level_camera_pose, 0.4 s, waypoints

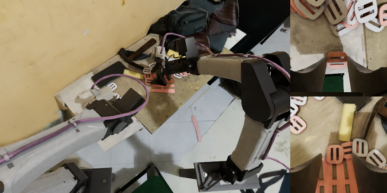R 52 576 392, -88 47 9, 8 -3 100, 60. L -86 582 175, -20 88 43, 84 -7 53, 41. Camera 619, 3 89 45, 100 -3 0
R513644348412547509508497600060 L479646294480588543584493553041

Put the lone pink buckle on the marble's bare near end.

R513644348412547508508498600059 L478647293479588542584494554000
